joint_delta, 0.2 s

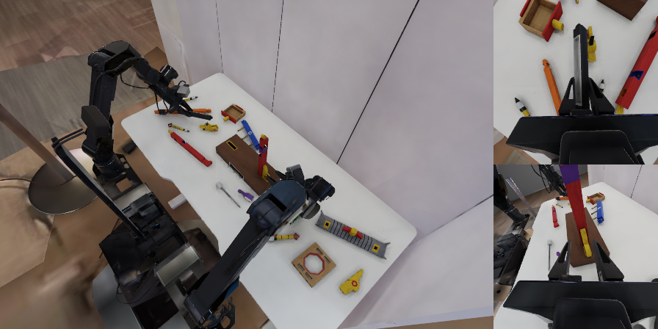R joints 2 137 -71 -6 75 -45, 421 -157 119, 11 97 -22, 96 -16 -22, 41. L joints 18 125 -60 7 -40 67, 392 348 65, 41 -52 -75, -82 -57 -5, 25. Camera 30 -471 900, 37 43 -82, 76 -65 0

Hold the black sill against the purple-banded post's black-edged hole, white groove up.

R510465602308484666501 L445466479522519513475
